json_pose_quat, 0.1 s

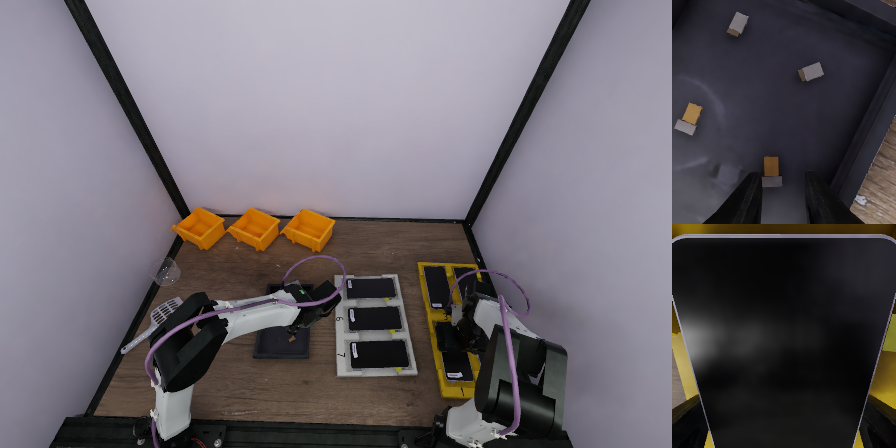R 233 -390 23, 2 -1 -100, -2 -100 1, 76. L 310 63 38, 42 20 -88, 47 -88 3, 22. Camera -83 -48 859, 69 0 -73, 2 -100 1
{"right": {"position": [0.233, -0.390, 0.023], "rotation": [0.003, 1.000, -0.010, 0.010], "gripper": 0.076}, "left": {"position": [0.310, 0.063, 0.038], "rotation": [0.047, -0.940, -0.240, -0.237], "gripper": 0.022}}

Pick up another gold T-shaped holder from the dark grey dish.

{"right": {"position": [0.231, -0.388, 0.017], "rotation": [-0.001, 1.000, -0.010, -0.003], "gripper": 0.035}}
